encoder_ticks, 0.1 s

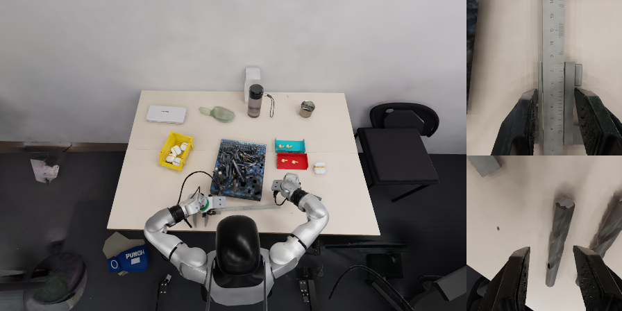R joints -87 -67 88 3 10 61 74, 265 -268 44, -14 -23 -96, 91 -41 -3, 34. L joints -75 65 -74 -20 -37 45 -42, 241 88 15, 0 -37 -93, -100 1 0, 29. Camera -29 12 1076, 45 -2 -89, -6 -100 -1
1057,1281,3048,2080,2166,2747,2892,34,1199,2790,1209,1825,1630,2561,1567,29

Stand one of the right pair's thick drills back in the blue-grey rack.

1046,1312,3086,2134,2137,2770,2906,34,1199,2790,1209,1825,1630,2561,1567,0
